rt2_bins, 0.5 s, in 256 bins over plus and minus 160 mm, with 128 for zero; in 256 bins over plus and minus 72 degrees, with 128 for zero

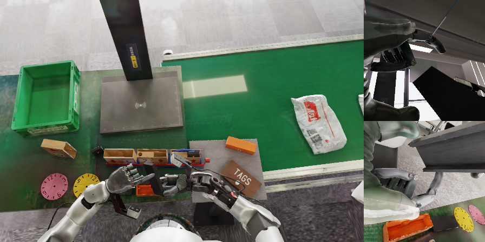R 282 49 254, -64 65 42, 47 76 -45, 53, tips 22 105 123, 23 168 124, 2 108 56, -15 114 66, -36 110 60. L 319 109 307, 54 -73 -43, 10 56 -82, 92, tips 24 -93 133, 22 -200 119, 2 -109 60, -15 -115 69, -37 -114 64. Camera 73 -34 1300, 43 -1 -90, -3 -100 -1

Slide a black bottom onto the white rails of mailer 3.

0 128 128 128 128 128 128 232 128 128 128 128 128 128 128 128 128 128 128 128 128 128 128 114 126 125 149 102 122 0 128 128 128 128 128 128 128 128 128 128 128 128 128 128 128
